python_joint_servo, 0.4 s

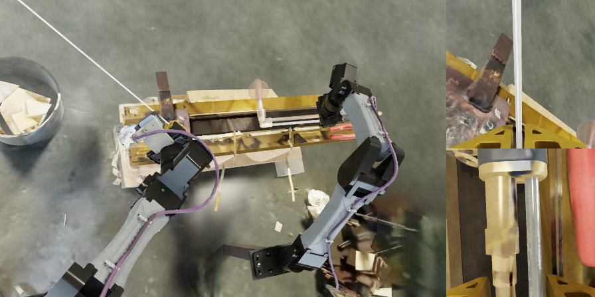R joints -22 134 104 -53 23 66, 416 -532 20, -4 -40 -92, -100 0 4, 29. L joints -47 100 64 -2 -30 -73, 381 14 158, 83 -15 -53, 29 -69 66, 2. Camera 170 189 973, 17 -34 -93, -15 -94 32
right.servo_j([-0.378, 2.342, 1.810, -0.922, 0.396, 1.157])
right.gripper.move(0.029)
left.servo_j([-0.819, 1.739, 1.109, -0.031, -0.528, -1.267])
left.gripper.move(0.002)

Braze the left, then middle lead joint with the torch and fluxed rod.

right.servo_j([-0.366, 2.292, 2.069, -1.209, 0.398, 1.160])
right.gripper.move(0.000)
left.gripper.move(0.000)
